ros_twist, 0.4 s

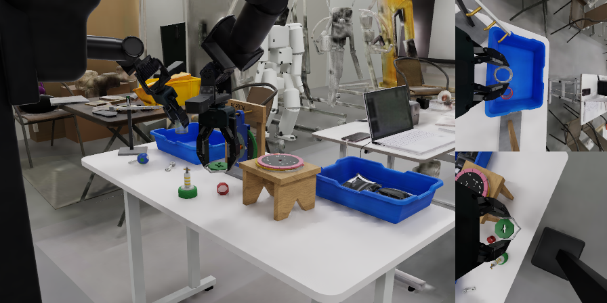R 311 -181 143, 0 -1 -100, -39 92 -1, 66. L 554 315 132, 51 0 -86, 0 -100 1, 48. Camera -436 -1059 540, 64 71 -30, 75 -67 -1

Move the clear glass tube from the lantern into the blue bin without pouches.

right_twist: {linear: {x: 0.000, y: 0.000, z: 0.000}, angular: {x: 0.00, y: 0.00, z: 0.00}}
right_gripper: {position: 0.024}
left_twist: {linear: {x: 0.020, y: 0.032, z: -0.108}, angular: {x: 0.00, y: 0.00, z: 0.00}}
left_gripper: {position: 0.005}
